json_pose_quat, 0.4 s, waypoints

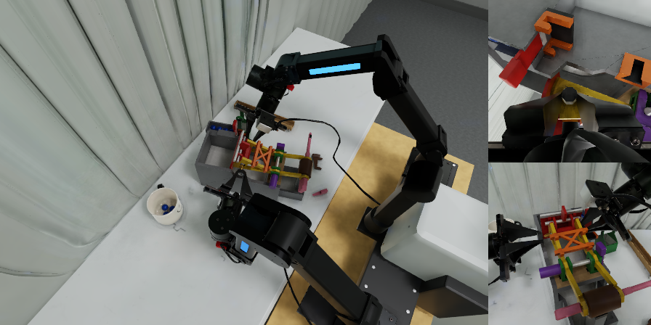R 476 -13 151, 2 75 -66, -86 -33 -40, 20. L 431 105 147, 35 -94 0, -86 -33 -39, 24. Camera 192 420 874, 30 -42 -86, -83 -56 -1
{"right": {"position": [0.476, -0.013, 0.151], "rotation": [0.362, -0.792, 0.453, 0.192], "gripper": 0.020}, "left": {"position": [0.431, 0.105, 0.147], "rotation": [0.279, 0.491, -0.509, 0.649], "gripper": 0.024}}

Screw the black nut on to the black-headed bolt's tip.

{"right": {"gripper": 0.000}, "left": {"position": [0.433, 0.105, 0.147], "rotation": [0.279, 0.493, -0.508, 0.649], "gripper": 0.000}}
